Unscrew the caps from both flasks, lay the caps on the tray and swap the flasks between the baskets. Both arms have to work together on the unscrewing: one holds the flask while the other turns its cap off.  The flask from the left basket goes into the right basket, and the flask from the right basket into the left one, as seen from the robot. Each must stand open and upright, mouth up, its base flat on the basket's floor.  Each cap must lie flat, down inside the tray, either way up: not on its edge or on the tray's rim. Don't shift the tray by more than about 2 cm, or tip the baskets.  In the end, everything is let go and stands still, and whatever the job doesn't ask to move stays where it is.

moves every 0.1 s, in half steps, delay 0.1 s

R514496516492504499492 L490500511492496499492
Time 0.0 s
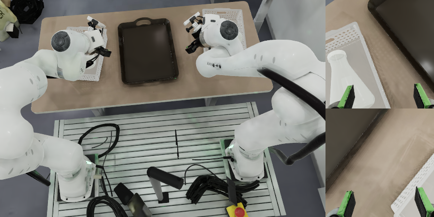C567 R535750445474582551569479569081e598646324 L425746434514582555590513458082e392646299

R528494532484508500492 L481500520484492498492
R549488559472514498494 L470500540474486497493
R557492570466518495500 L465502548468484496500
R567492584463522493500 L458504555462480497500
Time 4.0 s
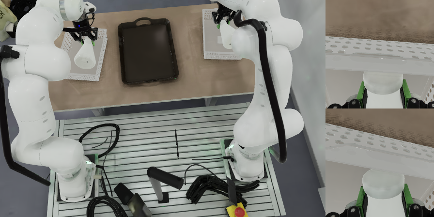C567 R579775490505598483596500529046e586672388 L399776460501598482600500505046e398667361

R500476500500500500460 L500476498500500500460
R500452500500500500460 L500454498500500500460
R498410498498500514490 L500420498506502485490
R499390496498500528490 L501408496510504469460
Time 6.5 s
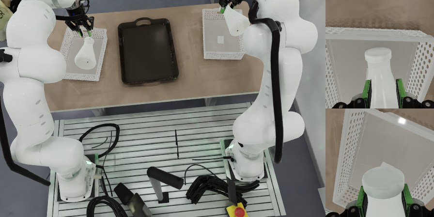C567 R577748490481597482589525539046e593667383 L400758462504599483600496503039e397663357

L499514506499498506530
L499510504500500502522
L499504504500500502513
L499500504500500500505
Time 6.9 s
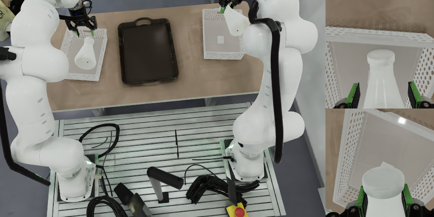C567 R577747489481597482589525539046e593667383 L400760462501598482600500504071e398665359

hold
hold
hold
hold
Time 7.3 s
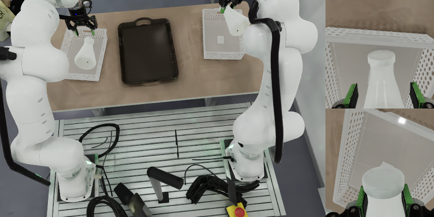C567 R577747489481597482589525539046e593667383 L400760463501598482600500504073e398665359

L500516498
L501532494
L501552492
L501560490
L501556492
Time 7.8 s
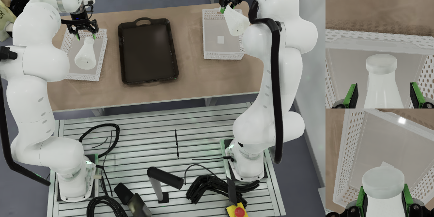C567 R577747489481597482589525539046e593667383 L400767461501598481600500504073e398666360

L501546494
L503530496
L503522496
L500510498
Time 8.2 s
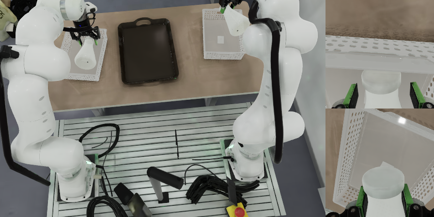C567 R578747489481597482589525539046e593667383 L400776460501598482600500504073e398667361

hold
hold
hold
R500484500 L498498500500500500460
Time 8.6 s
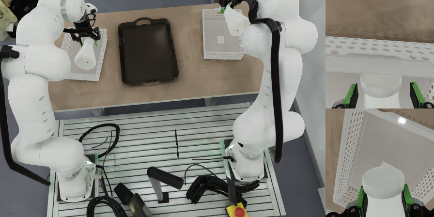C567 R578747489481597482589525539046e593667383 L400777460501598482600500504073e398667361

R500466500 L496500499500500500460
R489442492499500510490 L496500499500500500460
R478432485498502518490 L498500500500500500460
R463440475502494527490 L500500500500500500460
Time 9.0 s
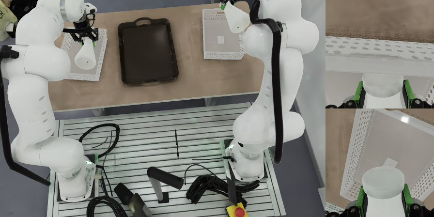C567 R576739488477596482588528538046e594665381 L399777460501598482600500504050e398667361

R450452467506484531490 L500500500500500500460
R441468460508480533490 L500476500500500500460
R443472462510480534490 L500452500500500500460
R441478462512480532490 L502420498506502485490
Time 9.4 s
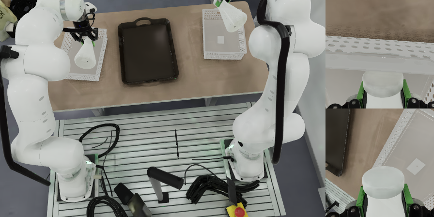C567 R565729481458589482574545549046e596660375 L400774460501598482600500504046e398666360

R439480460512482532490 L502408498512504469490
R437486459514484532490 L499408496517514460490
R439488460514484532490 L503412494517524460490
R439492458516484532490 L516414498521528461490
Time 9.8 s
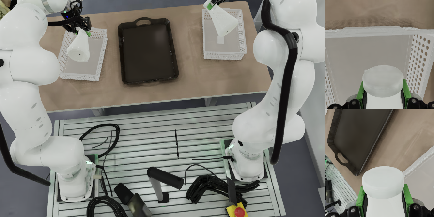C567 R552725472441579482555555563046e596655366 L400755460522597491597478495046e393659351

R437492459518484533490 L516412500523528461490
R439494460520488533490 L527414498527524463490
R437494459518488533490 L539418497527524463490
R437496459520488533490 L561434498531524466490
